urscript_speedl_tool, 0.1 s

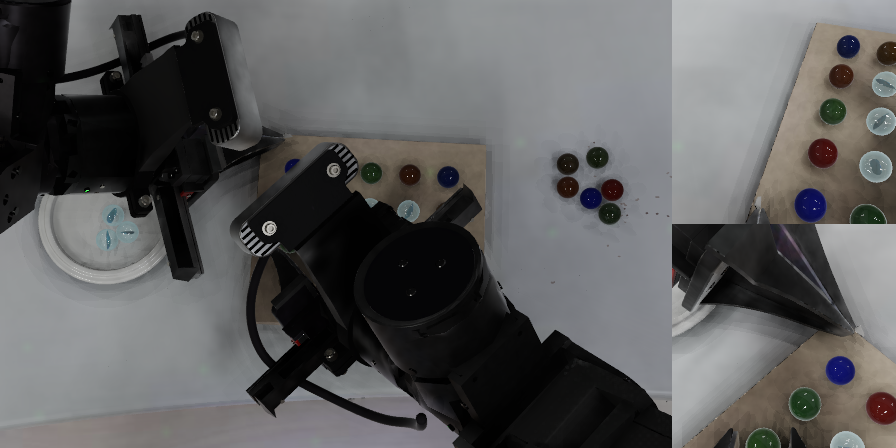R -31 671 198, -57 57 59, 72 0 70, 22. L -53 674 268, 81 53 23, 26 2 -96, 0. Camera 691, -1 95 30, 100 1 0

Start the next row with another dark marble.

speedl(in_tool([0.012, -0.002, -0.009, 0.00, 0.00, 0.00]), a=5) # right
rq_move(193) # right
speedl(in_tool([0.000, 0.000, 0.000, 0.00, 0.00, 0.00]), a=5) # left
rq_move(255) # left
